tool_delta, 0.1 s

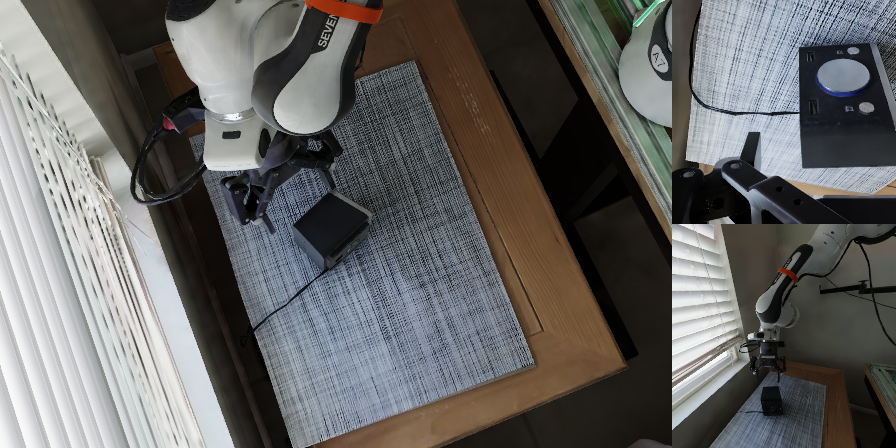R -37 1251 323, 29 86 -41, 79 3 62, 87. Camera 1369, 1 97 24, 100 -1 0

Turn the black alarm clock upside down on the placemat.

R494515489497535502500
